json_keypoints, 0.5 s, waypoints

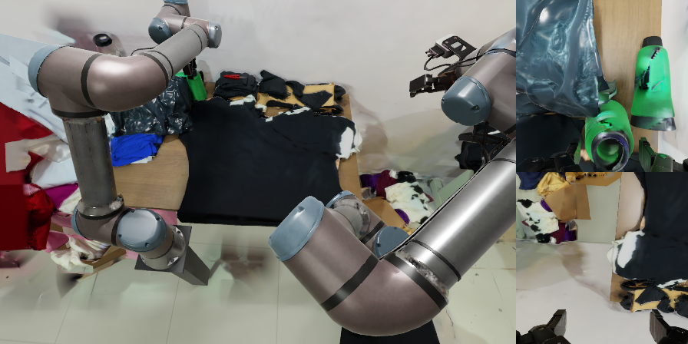R 371 -405 428, 48 0 -88, -1 100 -1, 87. L 701 354 155, 0 0 -100, 100 0 0, 64. Camera -197 22 961, 48 2 -88, 7 -100 2
{"right": {"points": [313.1, -405.1, 533.4, 371.4, -459.2, 428.7, 370.1, -351.7, 427.6]}, "left": {"points": [701.0, 353.2, 274.9, 742.6, 353.7, 154.8, 658.8, 353.5, 155.0]}}

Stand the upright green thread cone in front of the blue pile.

{"right": {"points": [313.1, -405.1, 533.4, 371.4, -459.2, 428.7, 370.1, -351.7, 427.7]}, "left": {"points": [701.1, 353.5, 275.7, 722.5, 354.0, 155.7, 678.8, 353.9, 155.8]}}
